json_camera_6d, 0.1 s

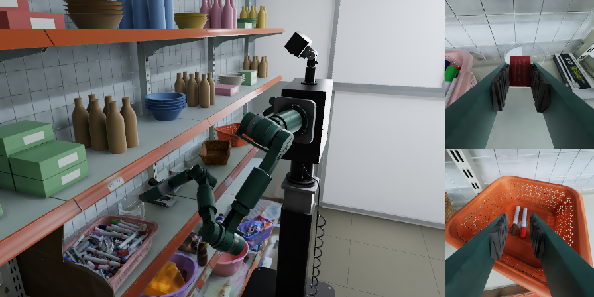R 161 -164 2331, -72 41 56, 48 -29 83, 28. L -314 196 1356, -73 38 56, 48 -30 83, 25. Camera 779, 0 -94 -34
{"right": {"position": [0.161, -0.164, 2.331], "rotation": [-0.503, -0.864, -0.014, 0.482, -0.294, 0.825], "gripper": 0.028}, "left": {"position": [-0.314, 0.196, 1.356], "rotation": [-0.483, -0.875, -0.040, 0.477, -0.302, 0.826], "gripper": 0.025}}

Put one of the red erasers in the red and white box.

{"right": {"position": [0.161, -0.164, 2.331], "rotation": [-0.504, -0.863, -0.014, 0.481, -0.295, 0.825], "gripper": 0.028}, "left": {"position": [-0.311, 0.192, 1.368], "rotation": [-0.483, -0.874, -0.042, 0.481, -0.305, 0.822], "gripper": 0.000}}
